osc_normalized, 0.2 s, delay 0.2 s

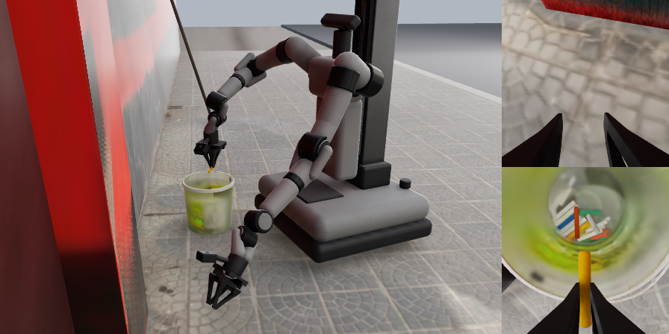R 401 -277 242, -1 1 -100, 71 -70 -1, 9. L 636 374 108, 66 24 -71, 10 -97 -24, 34. Base. Camera 986 1393 876, -38 -86 -34, -91 41 0

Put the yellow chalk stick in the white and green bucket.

[0.028, 0.008, -0.159, 0.005, -0.004, -0.006, 1.00, 0.000, 0.000, 0.000, 0.000, 0.000, 0.000, 0.24, 0.000, 0.000, 0.000]
